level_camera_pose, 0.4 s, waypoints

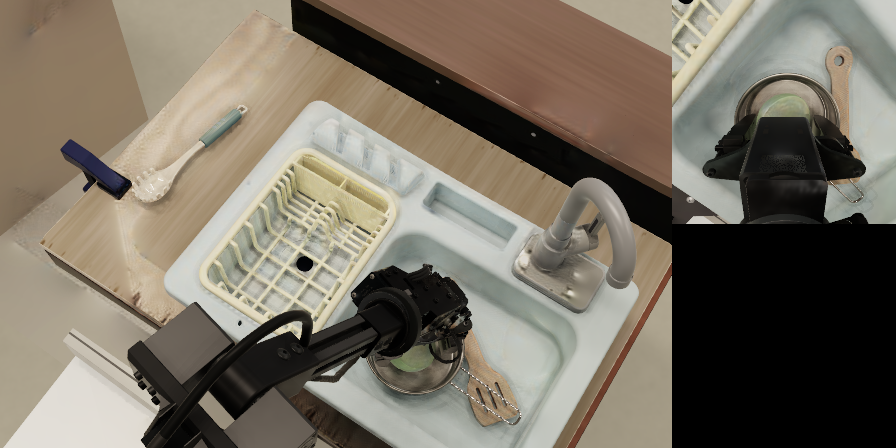R 75 810 252, -2 100 8, 98 1 18, 55. Camera 868, 0 90 43, 100 0 0
R519703313498600508598501518055

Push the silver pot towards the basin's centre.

R518695313499600508598500519056
